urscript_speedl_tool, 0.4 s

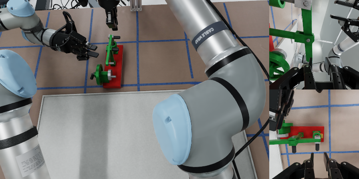R -99 588 541, 3 100 0, 2 0 100, 26. L -176 614 437, 93 -7 -36, 1 -98 20, 33. Camera 792, -3 91 41, 100 4 0

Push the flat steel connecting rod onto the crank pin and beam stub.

speedl(in_tool([-0.083, -0.027, 0.045, 0.13, -0.08, 0.33]), a=5) # right
rq_move(178) # right
speedl(in_tool([0.000, 0.001, -0.001, 0.00, 0.00, 0.00]), a=5) # left
rq_move(158) # left
